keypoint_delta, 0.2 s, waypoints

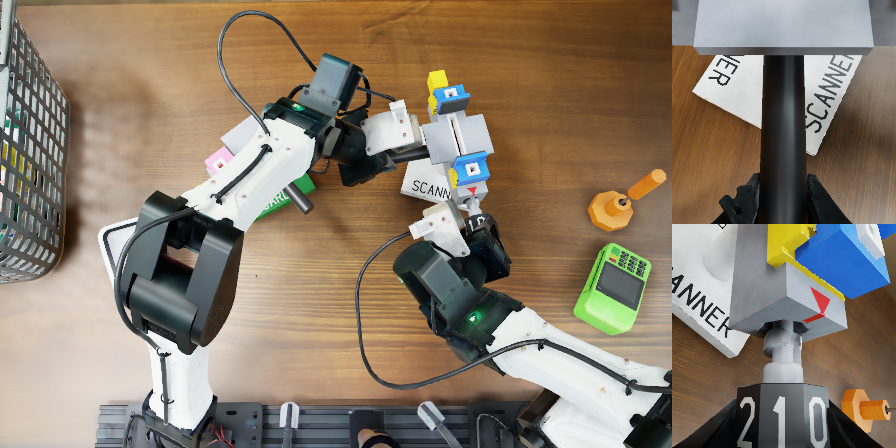R 203 809 249, 36 49 80, 69 -71 12, 40. L 70 813 365, 62 77 12, 19 1 -98, 20. Camera 906, -1 95 30, 100 1 0

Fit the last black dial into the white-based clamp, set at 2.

R503497493501486507482508504 L499501499502498504505499492
